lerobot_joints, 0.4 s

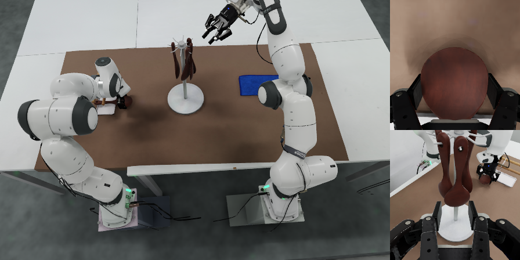R joints 5 54 9 -25 58 62 -94, 591 -74 366, -53 71 -46, 80 60 2, 42. L joints -24 6 15 -136 -2 143 87, 502 396 5, 0 0 -100, -100 -3 0, 76. Camera -240 -7 1156, 43 1 -90, -3 -100 -2
{"right_j1.pos": 5.1, "right_j2.pos": 54.4, "right_j3.pos": 8.8, "right_j4.pos": -24.9, "right_j5.pos": 57.6, "right_j6.pos": 62.4, "right_j7.pos": -94.2, "right_grip.pos": 48, "left_j1.pos": -24.1, "left_j2.pos": 5.8, "left_j3.pos": 14.7, "left_j4.pos": -136.4, "left_j5.pos": -2.5, "left_j6.pos": 142.9, "left_j7.pos": 86.9, "left_grip.pos": 86}

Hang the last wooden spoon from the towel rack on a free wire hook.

{"right_j1.pos": 5.1, "right_j2.pos": 54.4, "right_j3.pos": 8.8, "right_j4.pos": -24.9, "right_j5.pos": 57.6, "right_j6.pos": 62.4, "right_j7.pos": -94.2, "right_grip.pos": 47, "left_j1.pos": -24.8, "left_j2.pos": 3.9, "left_j3.pos": 14.1, "left_j4.pos": -135.9, "left_j5.pos": -1.5, "left_j6.pos": 140.5, "left_j7.pos": 84.8, "left_grip.pos": 40}
